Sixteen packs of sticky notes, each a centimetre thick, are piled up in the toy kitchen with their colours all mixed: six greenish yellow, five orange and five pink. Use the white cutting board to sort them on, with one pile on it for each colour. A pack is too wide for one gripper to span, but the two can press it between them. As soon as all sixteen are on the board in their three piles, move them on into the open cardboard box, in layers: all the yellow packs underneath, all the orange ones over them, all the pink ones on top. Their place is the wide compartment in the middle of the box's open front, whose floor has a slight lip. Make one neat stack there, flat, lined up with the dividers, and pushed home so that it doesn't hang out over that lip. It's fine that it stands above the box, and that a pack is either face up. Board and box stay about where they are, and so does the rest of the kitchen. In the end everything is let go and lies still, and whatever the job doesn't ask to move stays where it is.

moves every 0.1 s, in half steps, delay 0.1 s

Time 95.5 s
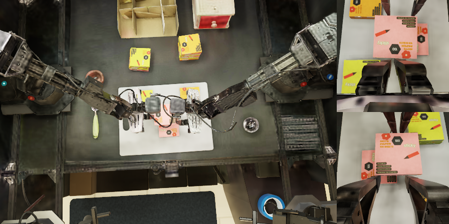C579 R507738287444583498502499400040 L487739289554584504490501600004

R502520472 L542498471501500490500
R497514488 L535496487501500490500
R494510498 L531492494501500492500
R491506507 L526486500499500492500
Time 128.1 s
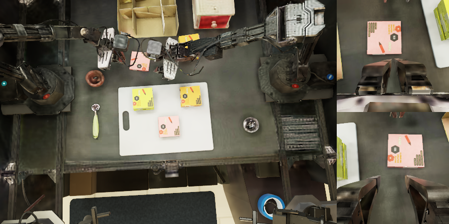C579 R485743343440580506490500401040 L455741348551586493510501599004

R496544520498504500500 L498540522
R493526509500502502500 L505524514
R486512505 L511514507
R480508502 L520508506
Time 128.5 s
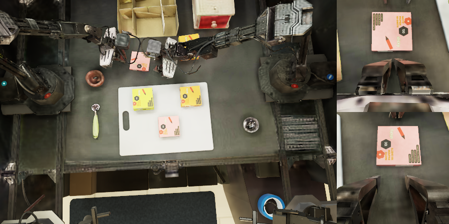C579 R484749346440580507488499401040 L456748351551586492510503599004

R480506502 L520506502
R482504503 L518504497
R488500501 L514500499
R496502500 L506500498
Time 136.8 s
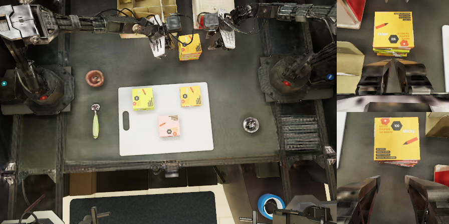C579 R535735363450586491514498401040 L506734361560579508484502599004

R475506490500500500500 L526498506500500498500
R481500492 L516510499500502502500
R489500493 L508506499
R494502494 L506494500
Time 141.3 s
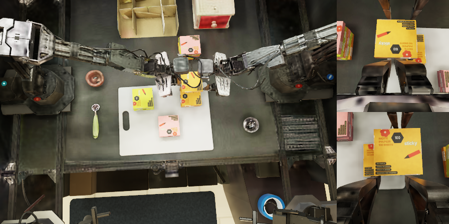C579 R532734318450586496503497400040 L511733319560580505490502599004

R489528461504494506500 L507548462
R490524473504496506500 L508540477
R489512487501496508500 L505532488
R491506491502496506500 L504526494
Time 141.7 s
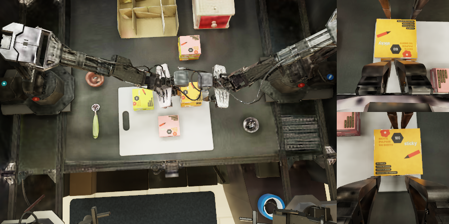C579 R532739312449586498503499400040 L511738314560580505490501600004

R490498497500496506500 L506518498
R488494497500496506500 L506512500
R490494497500496506500 L506510498
R490492495500496506500 L506510500
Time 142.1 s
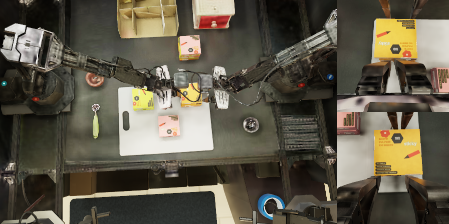C579 R532740312449586498503500400040 L511739314560580505491501600004

R490494497 L506508500
R490492497 L506510498
R490492497498496504500 L506510498
R490494497 L506510498
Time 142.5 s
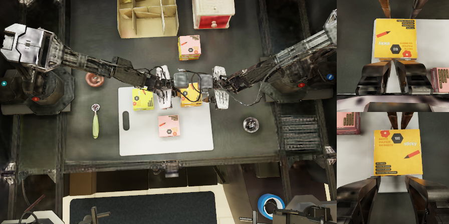C579 R532740312449586498504500400040 L511740313560580505491501600004

R488492497 L504510500
R488492501 L504512504
R488490499500500506500 L506508506
R488492501 L504510504
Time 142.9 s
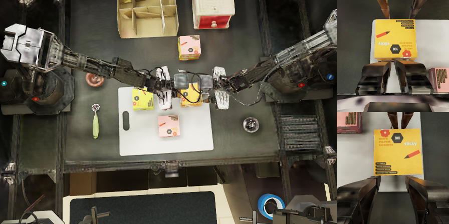C579 R532740312449586497505499400040 L511739313560580505491501600004

R488492501 L504510504
R490492501 L504510504
R488490501 L504510504
R488498499 L504518502500502500500
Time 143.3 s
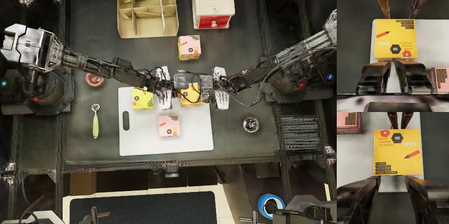C579 R532740312449586498504500400040 L511739313560580505491501600004

R488508499 L502524502
R488508497 L502526502
R488508499 L502526502
R490504499 L504520502
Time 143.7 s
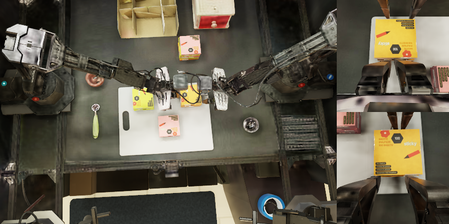C579 R531742311449586498503500400040 L510742313560580504492501600004

R490500499 L504518500
R500504500500498500500 L498520500500502502500
R508508503502498498500 L492524495500502504500
R516506501 L484518499
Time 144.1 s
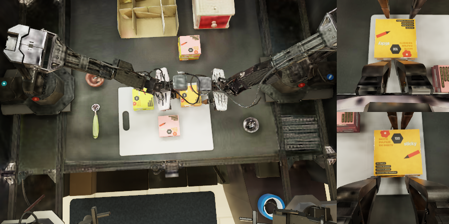C579 R531743311449586498504500400040 L510743312560580504492501600004

R524506506 L476510498500502502500
R532500505 L468504499
R534492503 L468492501
R520478506 L482482505
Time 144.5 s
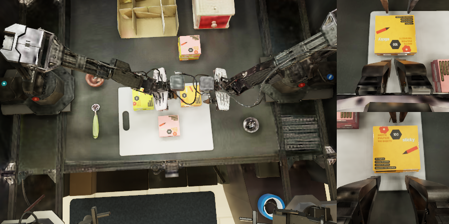C579 R533743312448586499504500400040 L507743312560580504493501600004

R505466508500498502500 L495474512500500500500
R509472537498502500500 L489478537500498502500
R511476563498504500500 L483486565
R516488600498506498500 L478498601500494504500
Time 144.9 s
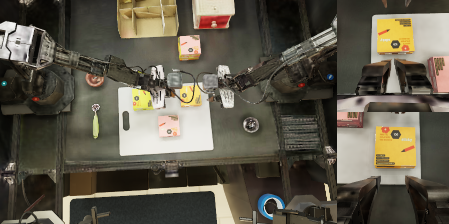C579 R535737316448586497508502400040 L506737316561579502495501600004

R523500616496506496500 L477508619498494506500
R518502630494510498500 L480516629496492506500
R511500633492512499500 L483518633494490504500
R512500625492512499500 L486516627494492504500
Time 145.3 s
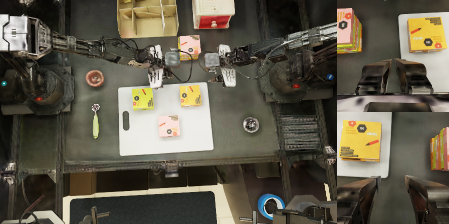C579 R537737334450586497511503401040 L503736334560580503496499600004

R513500619492512499500 L486518621494492504500
R510500603494508502500 L488516601494494504500
R509500589494506502500 L489516587494494504500
R507500567496506500500 L491514563496496502500
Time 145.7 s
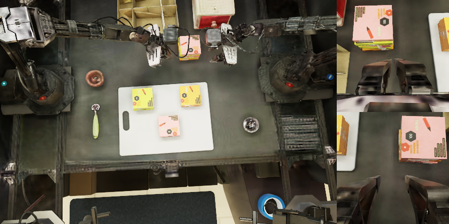C579 R540737355450586495509500400040 L501736355560580503493501600004

R504500548 L494516548
R500498528 L498518530
R499500518 L501516518
R479502512 L519518514
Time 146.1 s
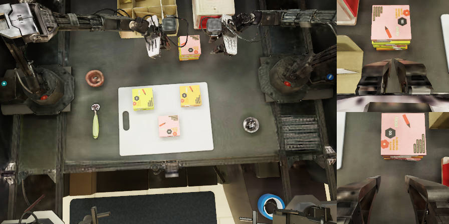C579 R540737360450586495507498400040 L501736360561579503492502600004

R461504507 L538516507
R458504503 L540518505
R462502497 L532518503
R474502500 L522512498
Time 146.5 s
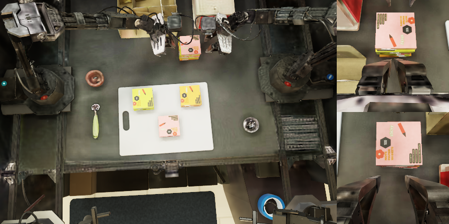C579 R534737361450586495506498400040 L507737363561579504492502600004

R482504501 L518504497500502500500
R490500501 L512506499
R494500500 L506508498
R496498500 L502512496
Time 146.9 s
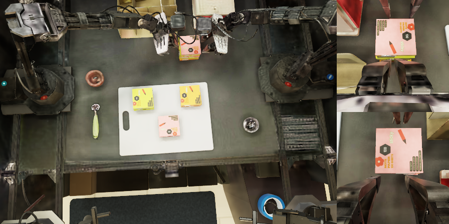C579 R532737361450586495507498400040 L508736363561579504492501600004

L502514498
L502514498
L502514498
L500512496
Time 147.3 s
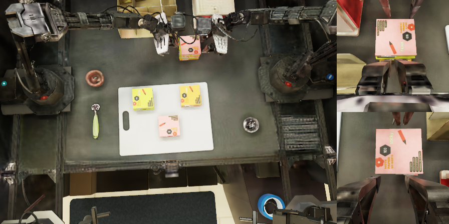C579 R532737361450586495506498400040 L509736363561579504492502600004

L502508496
hold
hold
hold
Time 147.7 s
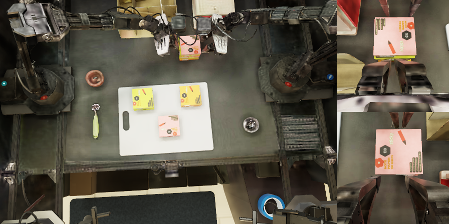C579 R532737361450586495506498400040 L509737362561579503492502600004

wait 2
R486500499 L500498500
R474502498500500502500 L502496500
R474498496 L504494496
R478494496502498504500 L510490495500500496500
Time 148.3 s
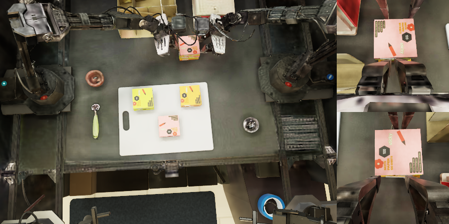C579 R530738361450587495506498400040 L509738362560580503493501600004

R485486491504496504500 L517472493503500492500
R491484487502496504500 L523456492503500490500
R483466487504496506500 L521444488503500490500
R477448486503496510500 L519434483503500490500
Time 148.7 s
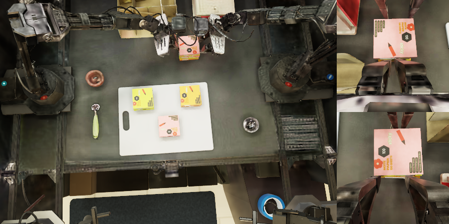C579 R530738361451587496506498400040 L509737362560580503493502600004

R472434468503496510500 L507426464503500492500
R466424449503496510500 L498424444500500494500
R463436413503494510500 L491434409500502494500
R463454385503494508500 L485448384502502494500
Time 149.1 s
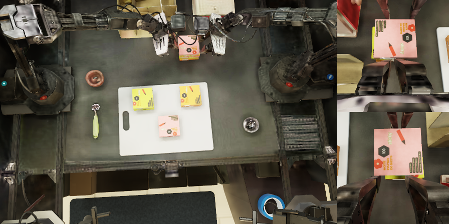C579 R528731356450586496504497400040 L507730358560580504492502600004

R451466362503494512500 L481466362502502494500
R444470349505494514500 L476478348502502494500
R443474339505492516500 L475482339502504494500
R441476335503492516500 L473486337502504496500
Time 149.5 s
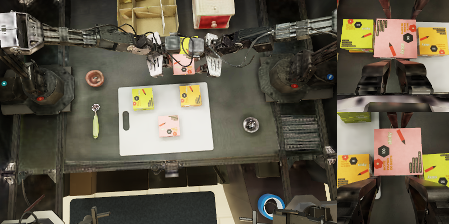C579 R522728329449586496502497400040 L501727331558581504490502599004

R440474343503494516500 L470488345
R442476351503494514500 L470490353502504496500
R442474369505494514500 L478492370504504498500
R445476385503496512500 L485496384
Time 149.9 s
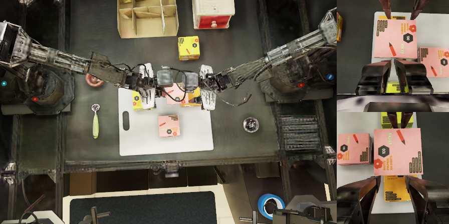C579 R516728302447584496503498400040 L495727304557582504490503599004

R451492408503496512500 L487512409504502498500
R454500422501498512500 L490524425504502498500
R458510445501498510500 L494536451504500500500
R461514459501498510500 L495544467
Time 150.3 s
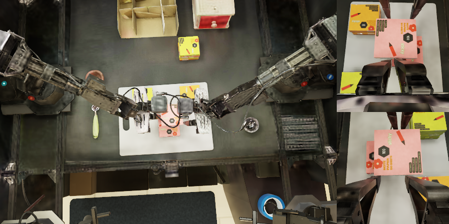C579 R512731287445583497503498400040 L491730289556582504490502600004

R466510475501500510500 L497542486
R467506487501500510500 L500534494
R472498500501498508500 L504524504
R477492506499498508500 L505518510
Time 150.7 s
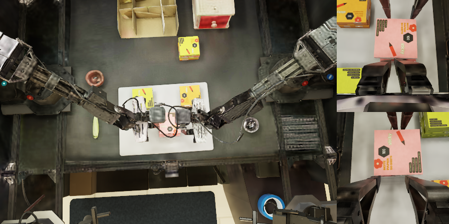C579 R511737282445583498503500400040 L490736283556583505491501600004

R477484508499498508500 L505510514
R477482510499500508500 L507506515
R477480512499500508500 L509502517
R479482510500500506500 L509500515
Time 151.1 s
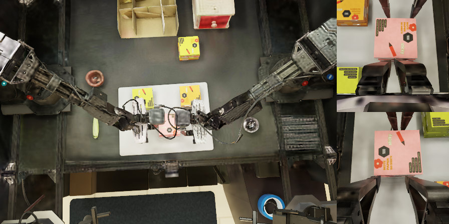C579 R510738281444583498503499400040 L489737283556583505491500600004

R477480512500500506500 L509502517
R479480512500500506500 L509500517
R477480512499500508500 L509502517
R477480512499500508500 L509502517
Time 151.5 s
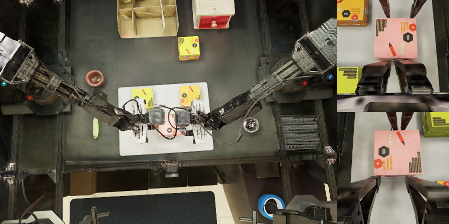C579 R510738281444583498503499400040 L490737283556582505491500600004

R477480512499500508500 L509500519
R479480512500498506500 L507502519
R479480512500498506500 L509500519
R479480514500500506500 L507502519
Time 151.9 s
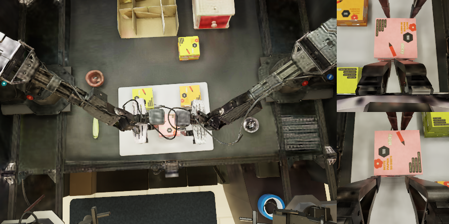C579 R510738281444583497503499400040 L490737283556582504492500600004

R479482514499500508500 L509500519
R479480512499500508500 L509500519
R479488512500500506500 L507508517500496500500
R477496512502500506500 L505516516
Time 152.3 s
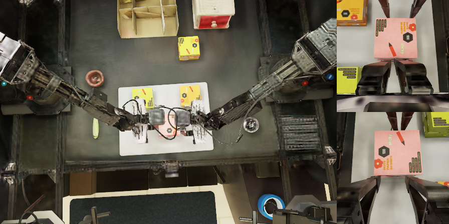C579 R510738281444583497503499400040 L489737283556583504492500600004

R475496510500500506500 L505520516
R475496512502500506500 L505516516
R477490510499498508500 L505514516
R475486510499498508500 L505510516
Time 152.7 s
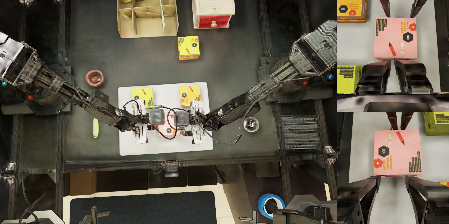C579 R510741281444583498503500400040 L489740283556583505490501600004

R485490507500496506500 L499510512504498500500
R496494504502496502500 L493512509504500502500
R508490505 L485508507
R517490507 L479502508502500500500
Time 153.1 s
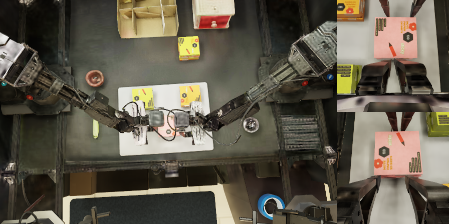C579 R510741280444583497505499400040 L489741282556583505491500600004

R525482510 L471494508
R530476506 L467484505
R525472512 L481474507
R517468517 L497466510500500498500
